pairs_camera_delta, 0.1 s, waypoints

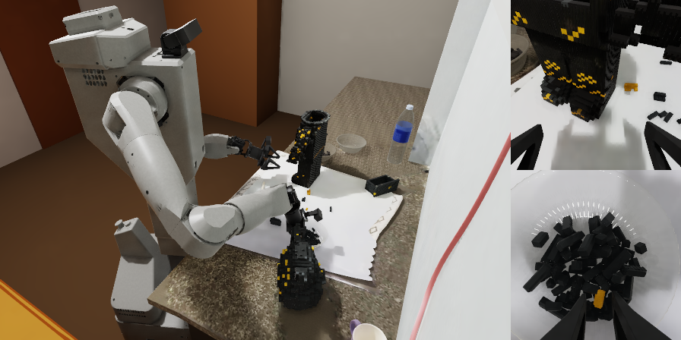R 177 257 1262, 33 78 53, -6 57 -82, 23. L 107 -40 1550, 92 35 16, -7 58 -81, 89. Camera 964, 0 -83 -56

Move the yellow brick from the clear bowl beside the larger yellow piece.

R: position x=-1 y=+2 z=+2 rotation rx=+0.0 ry=+0.0 rz=-0.3 grip=-23 | L: position x=+0 y=-1 z=+2 rotation rx=+0.0 ry=-0.1 rz=+0.1
